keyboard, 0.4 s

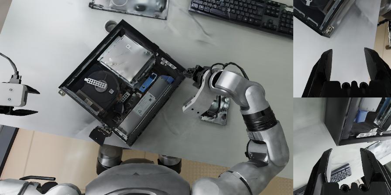R 172 571 171, -26 89 37, -83 -40 38, 41. L -274 554 84, 53 85 0, -1 0 -100, 49. Camera 709, 6 98 18, 100 -6 0

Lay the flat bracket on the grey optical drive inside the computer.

R> d81 f44 w1 k4 q7 l14 z2
